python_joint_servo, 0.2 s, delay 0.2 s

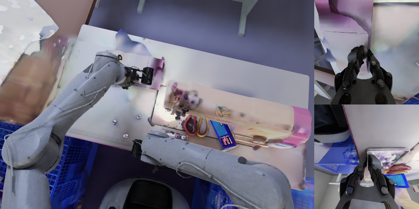R joints -167 103 135 -79 12 -4 61, 322 16 17, 1 -21 -98, 100 0 1, 2. L joints 15 -60 -13 -50 63 -54 -27, 589 228 62, 25 -24 -94, -97 -9 -24, 9. Camera 297 90 916, 24 1 -97, 22 -97 5
right.servo_j([-2.912, 1.794, 2.361, -1.372, 0.209, -0.062, 1.062])
right.gripper.move(0.002)
left.servo_j([0.255, -1.052, -0.222, -0.877, 1.099, -0.937, -0.464])
left.gripper.move(0.009)

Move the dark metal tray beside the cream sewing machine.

right.servo_j([-2.916, 1.798, 2.360, -1.368, 0.211, -0.063, 1.061])
right.gripper.move(0.000)
left.servo_j([0.255, -1.051, -0.222, -0.878, 1.100, -0.937, -0.460])
left.gripper.move(0.000)
